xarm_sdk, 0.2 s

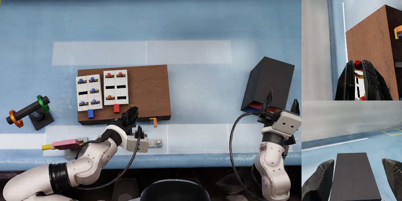R 302 -314 215, 93 -37 -9, -37 -93 1, 60. L 283 76 149, 73 -46 -51, -56 4 -83, 11. Camera 98 33 940, 27 0 -96, 0 -100 0
right.set_servo_cartesian([301.7, -313.7, 215.3, 174.4, -84.9, -15.9])
right.set_gripper_position(609)
left.set_servo_cartesian([282.9, 76.1, 148.6, -121.6, -13.4, -114.2])
left.set_gripper_position(109)

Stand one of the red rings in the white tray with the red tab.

right.set_servo_cartesian([301.6, -313.9, 215.4, 173.8, -84.9, -15.4])
right.set_gripper_position(611)
left.set_servo_cartesian([290.0, 81.8, 152.9, -117.9, -18.9, -108.7])
left.set_gripper_position(52)
